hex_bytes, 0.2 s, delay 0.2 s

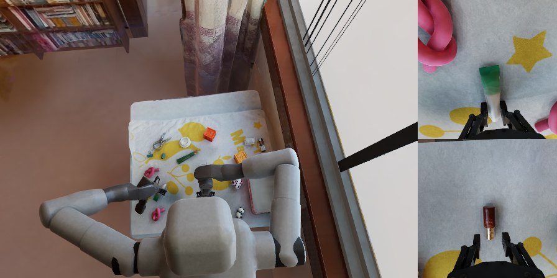R -21 1223 182, -2 98 -19, -100 -3 -4, 33. L -253 1266 238, 9 99 14, -84 0 54, 19. Camera 1282, 0 92 38, 100 0 0

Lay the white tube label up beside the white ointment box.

8008008008008008008967B68006D17FD7EF801FFF
